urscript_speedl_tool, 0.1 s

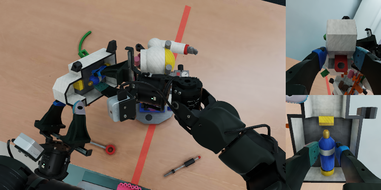R -95 615 238, -93 25 28, -2 -78 63, 21. L -148 610 185, 28 -42 86, 80 -40 -45, 37. Camera 912, 0 95 31, 100 0 0

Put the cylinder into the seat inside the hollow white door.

speedl(in_tool([0.023, -0.001, 0.013, 0.00, -0.01, 0.08]), a=5) # right
rq_move(255) # right
speedl(in_tool([-0.013, -0.004, -0.005, 0.04, -0.05, 0.00]), a=5) # left
rq_move(255) # left
